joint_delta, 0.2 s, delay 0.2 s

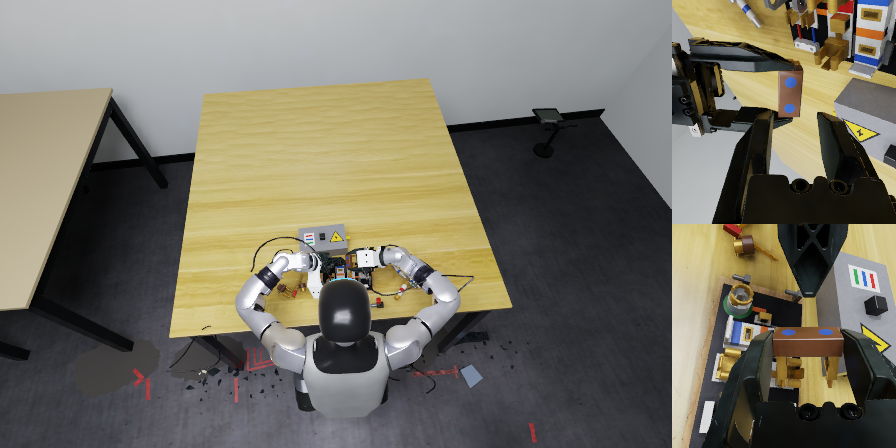R joints -80 -65 75 4 44 -10 39, 317 -30 125, 20 82 -53, 90 5 43, 44. L joints -76 56 -46 -3 32 -44 -43, 306 7 146, 33 -67 -67, 27 74 -61, 30. Camera -199 20 1181, 53 -1 -85, -3 -100 -1

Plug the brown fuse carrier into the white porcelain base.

R500500500500500500500487 L498496500504502500504499
